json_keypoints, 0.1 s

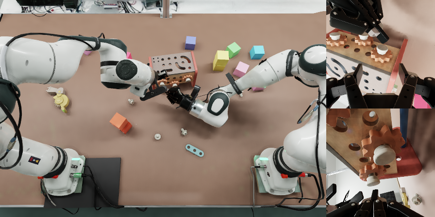R 362 28 112, 50 86 4, -20 16 -97, 0. L 386 54 174, 38 -27 -89, -22 90 -37, 68. Camera -87 27 1040, 35 0 -94, 0 -100 0
{"right": {"points": [301.2, -76.0, 107.2, 363.8, 25.9, 121.5, 359.7, 29.1, 101.8]}, "left": {"points": [341.0, 87.2, 280.1, 376.2, 94.0, 157.5, 396.0, 14.9, 190.2]}}

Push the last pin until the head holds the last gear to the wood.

{"right": {"points": [301.1, -77.8, 107.8, 364.1, 23.5, 124.1, 360.3, 26.9, 104.8]}, "left": {"points": [341.2, 87.4, 280.1, 376.5, 94.0, 157.5, 396.2, 15.4, 190.0]}}
